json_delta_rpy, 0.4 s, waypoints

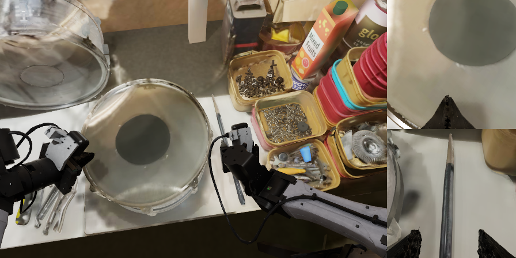R 366 -91 66, 79 6 -61, 8 -100 1, 48. L 341 279 183, 42 -55 -72, -77 -63 3, 0. Camera 149 53 750, 37 -5 -93, -14 -99 0

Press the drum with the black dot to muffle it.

{"right": {"position": {"x": 1.6, "y": 3.4, "z": -40.5}, "rotation": {"roll": 0.3, "pitch": -0.7, "yaw": -0.7}, "grip": 0.42}, "left": {"position": {"x": 5.3, "y": 1.2, "z": -25.6}, "rotation": {"roll": 0.2, "pitch": -0.7, "yaw": 0.4}}}
